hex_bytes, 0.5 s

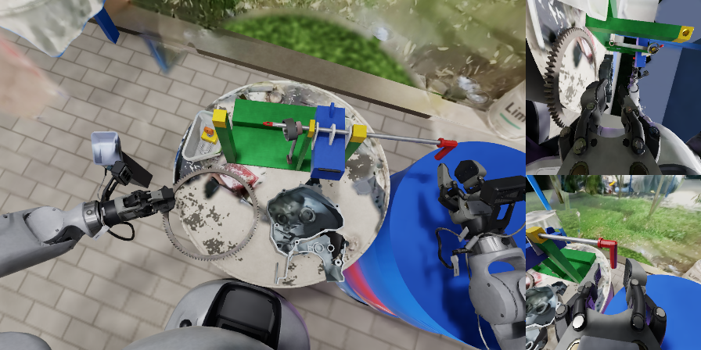R 382 574 186, -15 13 98, 99 4 14, 41. L -222 696 154, 92 17 35, 12 -98 15, 16. Camera 805, 0 96 28, 100 0 0

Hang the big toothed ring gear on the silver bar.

800800800800800800A8580662E6067BB5FF879DBE
